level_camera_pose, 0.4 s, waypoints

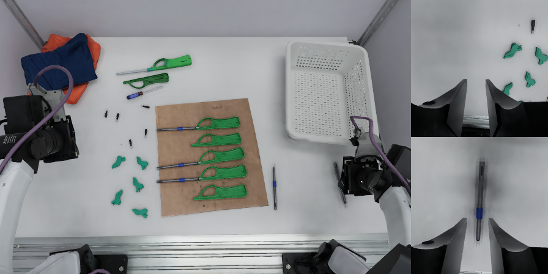R 414 821 214, -4 88 48, 100 0 8, 31. L -339 718 264, -6 88 48, 99 0 13, 21. Camera 870, 1 92 39, 100 -1 0
R604705304496588548600500508031 L415680316494588548599500513021

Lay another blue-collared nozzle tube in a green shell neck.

R604713304498588547600500504031 L415680316494588548599500513020
